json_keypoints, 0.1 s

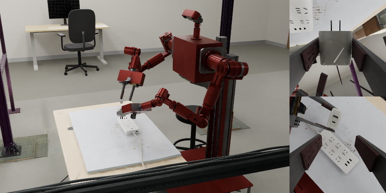R 433 -63 199, 39 36 -85, 68 -73 0, 56. L 478 0 130, 46 -76 -45, 89 38 27, 47. Camera 938 1679 870, -32 -88 -34, -94 34 0
{"right": {"points": [386.4, -106.6, 301.0, 407.6, -35.6, 199.3, 459.3, -90.8, 199.7]}, "left": {"points": [422.6, 91.4, 184.5, 508.1, 12.6, 139.5, 448.5, -12.9, 121.3]}}

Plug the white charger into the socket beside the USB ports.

{"right": {"points": [386.5, -106.5, 301.2, 408.1, -35.9, 199.5, 459.1, -90.4, 199.9]}, "left": {"points": [395.2, 68.4, 170.6, 474.1, -14.1, 131.6, 454.8, -27.6, 128.5]}}
